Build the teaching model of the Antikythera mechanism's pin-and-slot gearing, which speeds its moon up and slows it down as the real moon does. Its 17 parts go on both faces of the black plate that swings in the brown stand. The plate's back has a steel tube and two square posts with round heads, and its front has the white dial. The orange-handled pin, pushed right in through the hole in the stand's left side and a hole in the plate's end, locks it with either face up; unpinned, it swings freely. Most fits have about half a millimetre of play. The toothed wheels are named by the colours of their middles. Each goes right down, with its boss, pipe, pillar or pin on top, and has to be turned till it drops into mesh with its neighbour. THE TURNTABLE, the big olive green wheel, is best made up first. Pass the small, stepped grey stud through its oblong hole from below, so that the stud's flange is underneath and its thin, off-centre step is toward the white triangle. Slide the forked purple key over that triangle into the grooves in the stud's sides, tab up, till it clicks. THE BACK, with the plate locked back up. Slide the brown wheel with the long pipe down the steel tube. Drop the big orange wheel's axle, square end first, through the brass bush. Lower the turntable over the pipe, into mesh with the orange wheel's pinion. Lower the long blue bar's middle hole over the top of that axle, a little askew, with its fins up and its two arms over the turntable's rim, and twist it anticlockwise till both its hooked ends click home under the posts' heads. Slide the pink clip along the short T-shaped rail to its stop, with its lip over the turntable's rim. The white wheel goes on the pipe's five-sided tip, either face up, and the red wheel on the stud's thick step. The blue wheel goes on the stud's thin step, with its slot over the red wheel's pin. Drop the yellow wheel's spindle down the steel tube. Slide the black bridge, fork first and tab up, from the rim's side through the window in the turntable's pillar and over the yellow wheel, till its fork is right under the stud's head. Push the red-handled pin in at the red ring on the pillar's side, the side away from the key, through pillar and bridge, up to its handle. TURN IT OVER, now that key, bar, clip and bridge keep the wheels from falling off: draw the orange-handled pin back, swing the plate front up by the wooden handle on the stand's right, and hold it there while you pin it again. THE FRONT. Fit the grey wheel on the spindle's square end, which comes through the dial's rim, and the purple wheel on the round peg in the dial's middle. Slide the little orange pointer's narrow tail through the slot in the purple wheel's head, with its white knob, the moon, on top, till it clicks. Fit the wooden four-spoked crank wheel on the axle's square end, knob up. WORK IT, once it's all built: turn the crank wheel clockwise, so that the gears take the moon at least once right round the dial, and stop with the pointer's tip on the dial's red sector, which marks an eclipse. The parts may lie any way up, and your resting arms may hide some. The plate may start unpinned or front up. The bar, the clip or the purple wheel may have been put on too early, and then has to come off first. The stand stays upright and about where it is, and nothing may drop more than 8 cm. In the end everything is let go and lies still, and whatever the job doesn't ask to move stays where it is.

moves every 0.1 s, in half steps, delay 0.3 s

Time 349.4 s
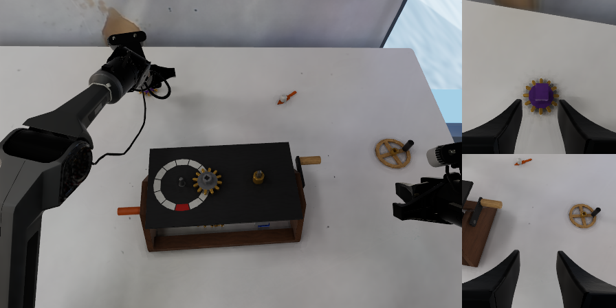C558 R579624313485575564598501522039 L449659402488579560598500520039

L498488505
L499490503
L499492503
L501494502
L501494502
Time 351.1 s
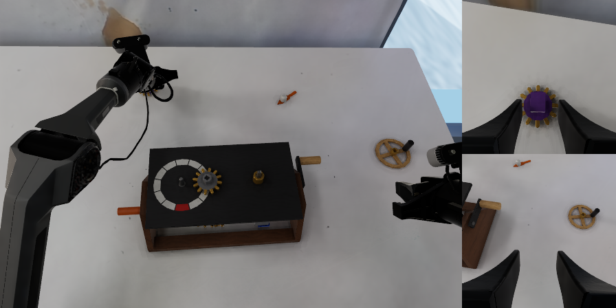C558 R579624314485574565598501522039 L450664406487577562598500520039

L494510501500500500469
L494510501500500500469
L497510499498500501482
L496510497498500501492
L496510497498500501492
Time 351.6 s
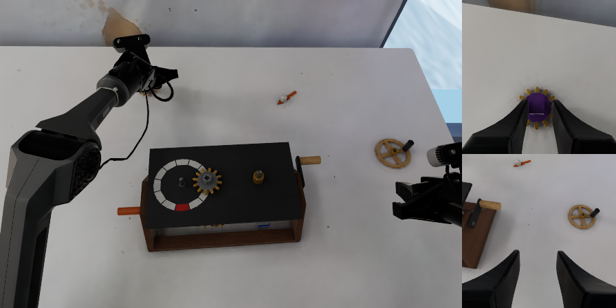C558 R579624314485574565598501522039 L450663407488577563598499520016

L496510497498500501492
L498492496
L497474495
L497458495
L497442495
L500446500
L502452504
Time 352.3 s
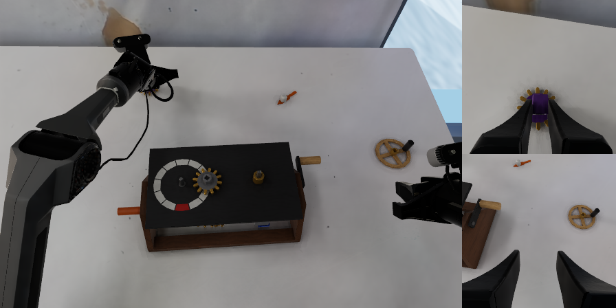C558 R579624314485574565598501522039 L449663406487577562598501519016

L502464504
L502470504
L502472504
L502472504
L499476503
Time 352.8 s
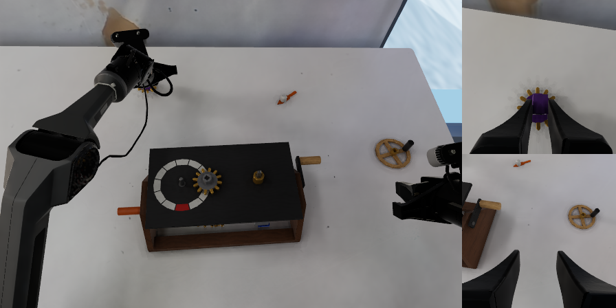C558 R579624314485574565598501522039 L449660406487578561598501520016

L501482502
L501490502
hold
hold
hold
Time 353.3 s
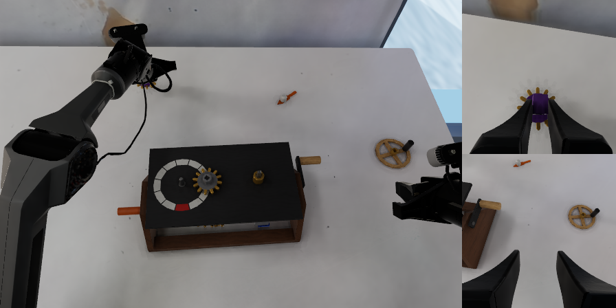C558 R579624314485574565598501522039 L450656407487577562598500520016

hold
L535482472497502499490
L571462444497506499490
L595446420496508497490
L610438410499510498490
L601442401499508498490
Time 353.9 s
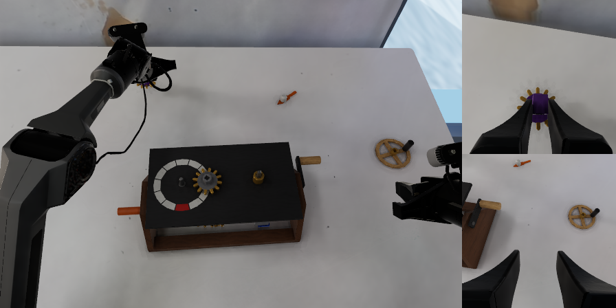C558 R579624314485574565598501522039 L452654403488578561598500520016

L588448396498506501490
L576452389498506501490
L568454383498506501490
L560456379500508500490
L552458376501508502490
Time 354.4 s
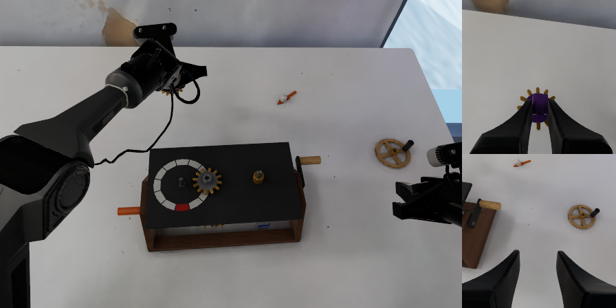C558 R579624314485574565598501522039 L473639383494578562599498513016

L539464373503508501490
L531468370503506501490
L519472367503506501490
L510476367503508501490
L496482371503508501490
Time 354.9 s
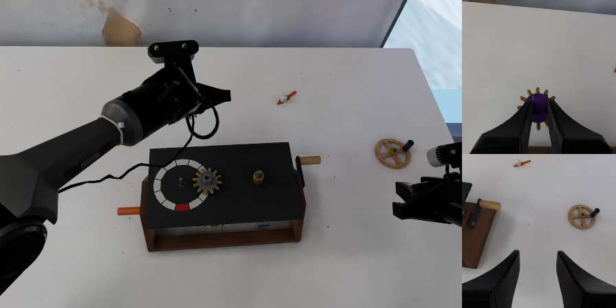C558 R579624314485574565598501522039 L485628354499578563600496506016

L490486376504508500490
L480494388504508500490
L474500395506506499490
L479518428504504500490
L484532457
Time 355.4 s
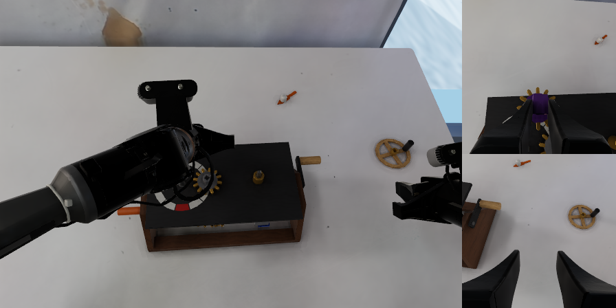C558 R579624314485574565598501522039 L485623330505576565600494500016

L490534478
L497528488
L502516495
L503510496
L502506499
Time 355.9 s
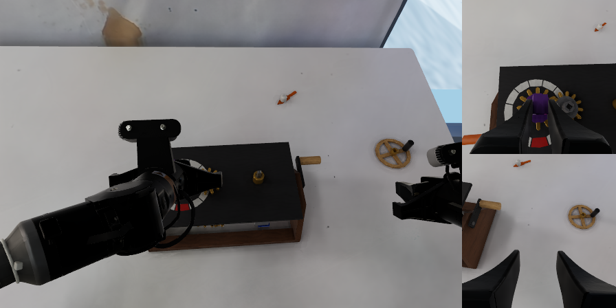C558 R579624314485574565598501522039 L481627320505575566600493499016

L502506499
L502506499
L502506499
L502506499
L502504499
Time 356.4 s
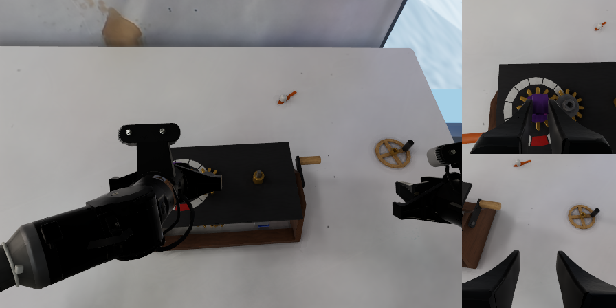C558 R579624314485574565598501522039 L481627320506575566600493499016

hold
hold
hold
L499506503
L500508504502502499490
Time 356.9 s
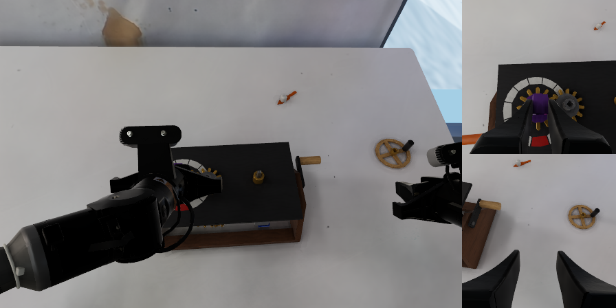C558 R579624314485574565598501522039 L482627320506574567600494498016

L499512503
L497512504
L497512504
L497512504
L497512504
L496510502
L496508502
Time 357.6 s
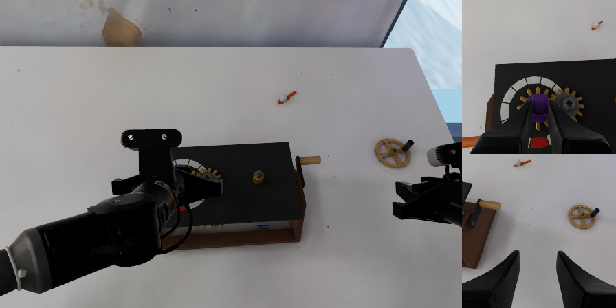C558 R579624314485574565598501522039 L482629320508573568600493496016

L496508502
L496508502
L496506502
L498506501
hold
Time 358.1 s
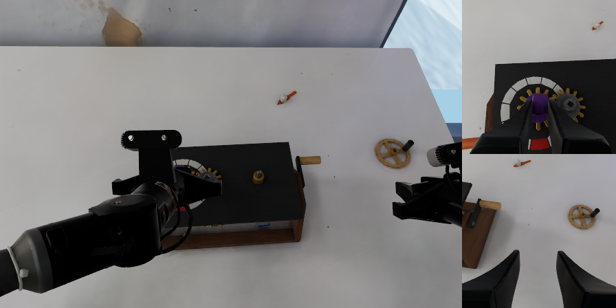C558 R579624314485574565598501522039 L482629320508573568600493496016

hold
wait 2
L500506500
L500512500
L500516500
L501518502
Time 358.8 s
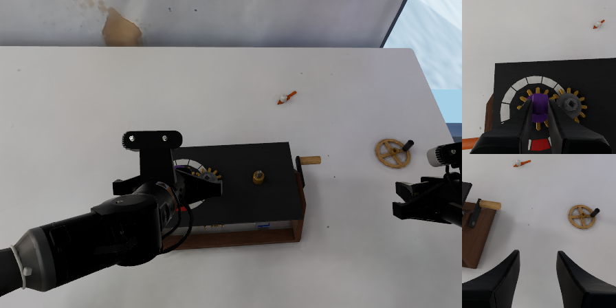C558 R579624314485574565598501522039 L482630320507574567600493496016

L501518502
L501518502
L501510502
L501504502
L500504500
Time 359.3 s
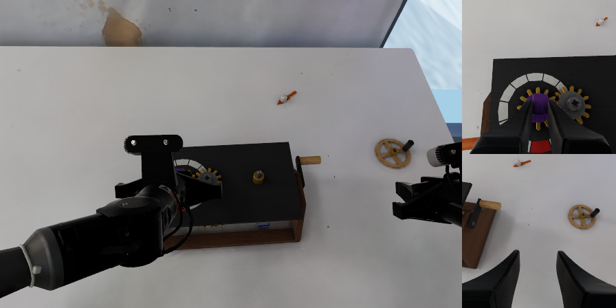C558 R579624314485574565598501522039 L482634320507574567600493497016

L500504500
L500504500
L500504500
L500504500
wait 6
L500504500500500500514
L500504500501500502512
L500504500500500500508
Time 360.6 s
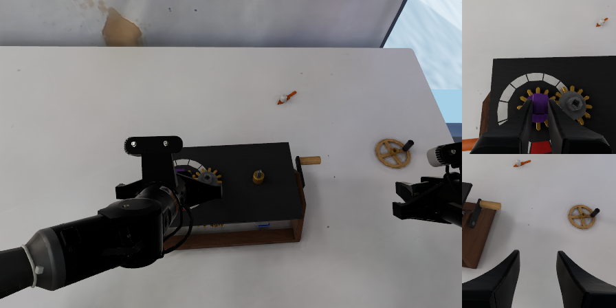C558 R579624314485574565598501522039 L482634321507574567600492498016

L500496500
L502494499
L500494500
L500478496
L499464489
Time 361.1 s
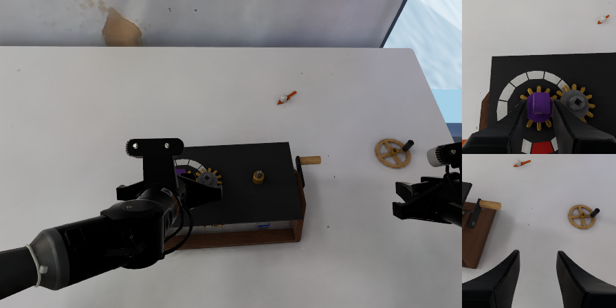C558 R579624314485574565598501522039 L482635320507574567600493497027

L501452484
L499448480502500499500
L499462485
L500478491
L500490496
L500494496
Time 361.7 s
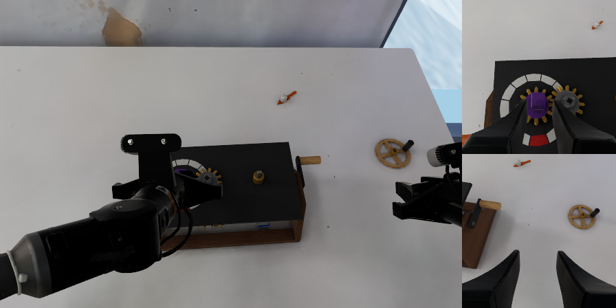C558 R579624314485574565598501522039 L482628318508573568600492497027

L500494496
L500494496
L501494497
L502496499
hold
hold
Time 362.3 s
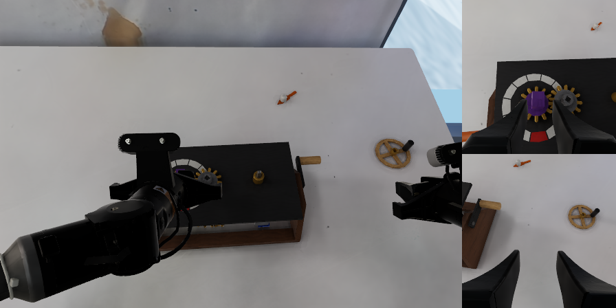C558 R579624314485574565598501522039 L482627318508573568600492497027

hold
R508498527490506502500 L458504505492498506512
R517496554480514505500 L415510507485496514513
R523494582475520503500 L388516507477494517507
R529496595473524499500 L383522500475496518500
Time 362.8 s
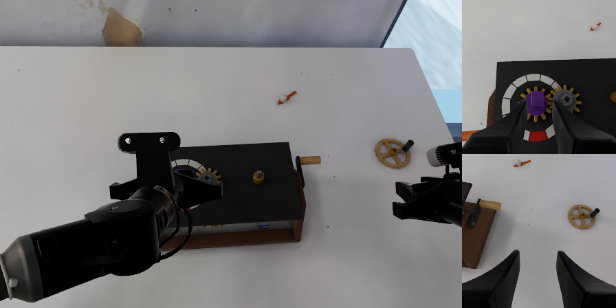C558 R579624314485575564598502521039 L481627318508574567600493497032

R523504604475526499500 L394524491476498514500
R516510612478526495500 L405522486477502511500
R504516620483526493500 L414520481478504506500
R495520624489526490500 L419518479479504503500
R484526625495526489500 L426518475482506500500
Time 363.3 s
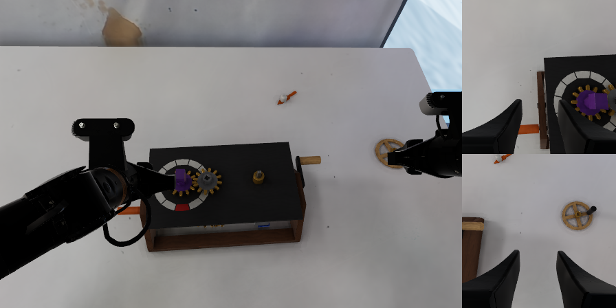C558 R583625333491586549600508506039 L459628318498583556600502501039

R476530627498526487500 L432516473484508499500
R464536625503526488500 L441514473488510494500
R455538623506524488500 L448512474490512494500
R441542619511522490500 L454508478497512493500
R433544616514520491500 L457504480500512491500
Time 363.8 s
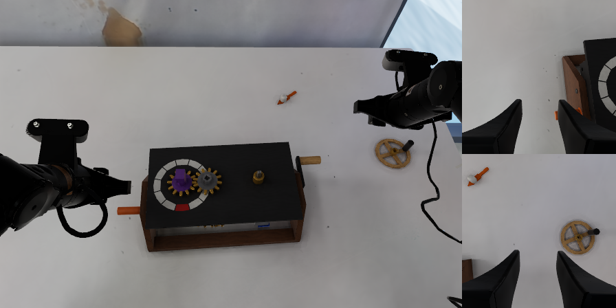C558 R578633358504590543599501488039 L443630314500589546600502497039

R423548608518518491500 L464502486505512491500
R416550602521518492500 L469500490507512492500
R417546586522514494500 L471496494513512494500
R421540575521512497500 L470492497517510494500
R424536563521510499500 L468488502521508497500
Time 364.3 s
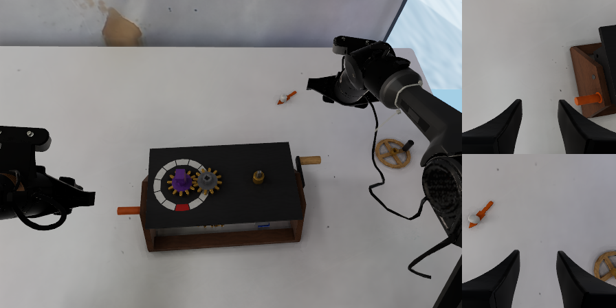C558 R563646381516587547596496474039 L434630311509588546599496489039

R429534556520510499500 L467486505524508500500
R434528547520508499500 L468484507523506502500
R439524540517506499500 L470484507521504503500
R456514530514504498500 L478490506516502501500
R471506523513502498500 L484494503512502501500
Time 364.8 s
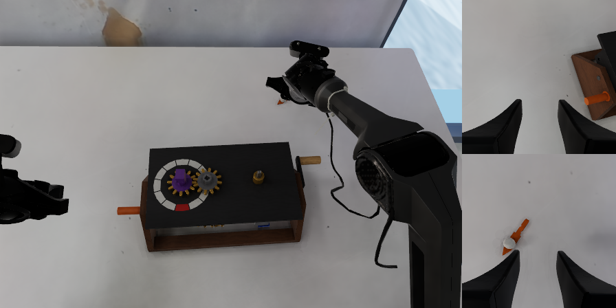C558 R546658392520581555594499467039 L427626311513580558598497482039

R488496517508502498500 L492500502506500499500
R498490514505500497500 L496504500
R501486511 L497506499
R502486508 L499508498
R503488507 L499508498
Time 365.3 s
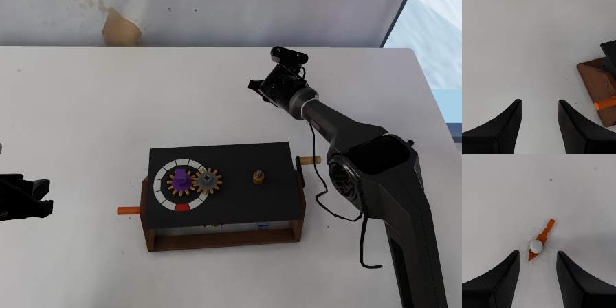C558 R539662396521578558594501465039 L424623312513575565598501479039

R503488507 L499508498
R504490505 L497506499
R505494502
R504496500
hold
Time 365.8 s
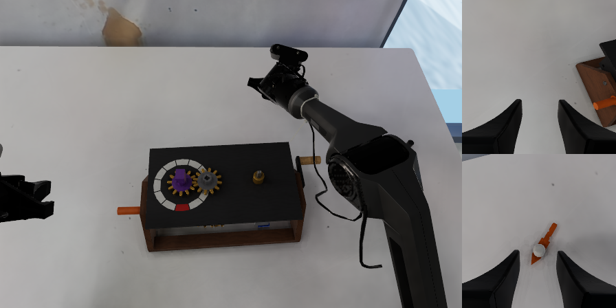C558 R539660397521577560594502465039 L425624312514575564598500479039

hold
hold
hold
hold
R503516505
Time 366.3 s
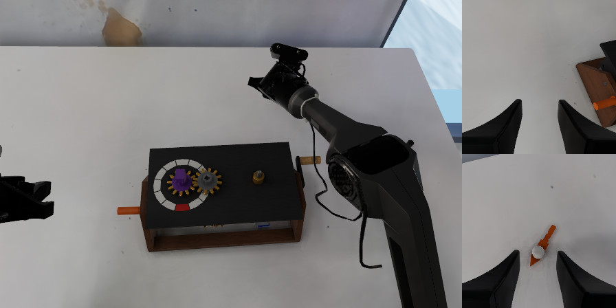C558 R539660397522577560594500465039 L424624312514575564598500480039

R503534512
R505544515
R506546517
R503532516
R500518513504500505500
R496508511504500505500
R495502509504500505500
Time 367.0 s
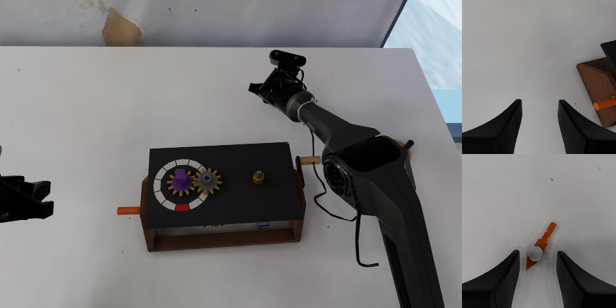C558 R541667398523578558594498466039 L424624312513575565598500480039

R496502506
R496502506
R496502506503500505469
R498502505502500504469
R499502503501500502482
